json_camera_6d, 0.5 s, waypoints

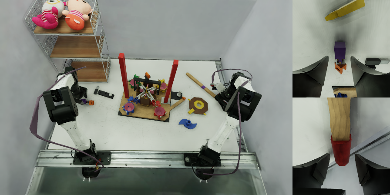R 538 57 1069, 0 52 85, 78 -54 33, 60. L -412 15 1039, -22 46 86, 19 -84 50, 54. Camera 953, 3 -51 -86
{"right": {"position": [0.538, 0.057, 1.069], "rotation": [-0.630, -0.663, 0.404, 0.776, -0.536, 0.331], "gripper": 0.060}, "left": {"position": [-0.412, 0.015, 1.039], "rotation": [-0.957, -0.272, -0.099, 0.187, -0.844, 0.503], "gripper": 0.054}}

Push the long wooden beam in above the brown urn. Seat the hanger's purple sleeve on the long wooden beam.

{"right": {"position": [0.538, 0.057, 1.069], "rotation": [-0.631, -0.663, 0.403, 0.776, -0.537, 0.331], "gripper": 0.000}, "left": {"position": [-0.412, 0.015, 1.039], "rotation": [-0.957, -0.271, -0.098, 0.187, -0.844, 0.503], "gripper": 0.000}}
